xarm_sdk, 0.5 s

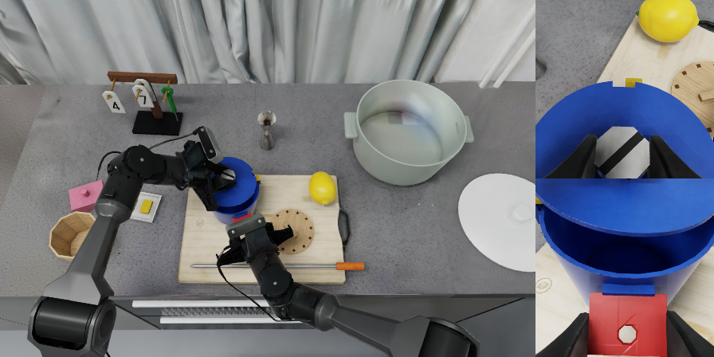R 315 56 90, 78 34 -53, 40 -92 -1, 44. L 402 93 157, 29 -65 -70, -92 -38 -3, 28. Camera 3 -2 870, 48 1 -87, 0 -100 -1
right.set_servo_cartesian([315.4, 56.2, 90.4, -178.6, -58.3, 22.3])
right.set_gripper_position(373)
left.set_servo_cartesian([401.6, 93.0, 156.6, -177.9, -45.6, -69.2])
left.set_gripper_position(239)

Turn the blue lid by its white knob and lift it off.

right.set_servo_cartesian([315.2, 56.2, 90.6, -178.5, -58.5, 22.2])
right.set_gripper_position(310)
left.set_servo_cartesian([396.1, 95.9, 155.2, -179.5, -43.5, -69.0])
left.set_gripper_position(186)
